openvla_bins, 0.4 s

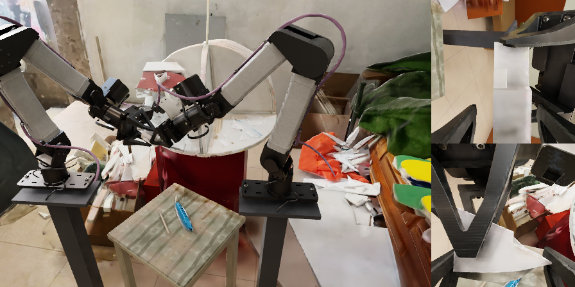R -165 -25 911, -76 33 57, 39 -48 79, 70. L -196 -22 902, 87 48 -12, 32 -74 -59, 53. Camera 1158, 0 -85 -52

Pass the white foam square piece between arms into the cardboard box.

128 128 128 128 128 128 85 128 128 128 129 128 128 32
